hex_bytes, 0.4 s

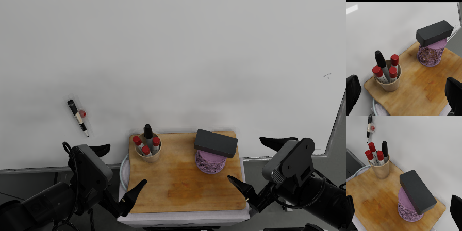R 145 536 151, -55 58 60, 72 -3 69, 100. L -116 564 146, 55 55 63, 72 7 -69, 99. Camera 813, -2 90 43, 100 2 0

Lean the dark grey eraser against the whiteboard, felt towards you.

8008008008008008000008988EF93C6836E39D736B
